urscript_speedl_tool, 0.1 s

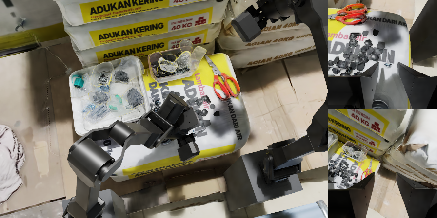R 232 646 508, -13 85 51, 78 -23 58, 39. L 87 977 307, 59 77 22, 36 0 -93, 36. Camera 1025, 0 93 36, 100 0 0

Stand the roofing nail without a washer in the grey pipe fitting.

speedl(in_tool([0.000, 0.000, 0.000, 0.00, 0.00, 0.00]), a=5) # right
rq_move(136) # right
speedl(in_tool([0.001, 0.001, 0.044, 0.00, 0.00, 0.00]), a=5) # left
rq_move(148) # left
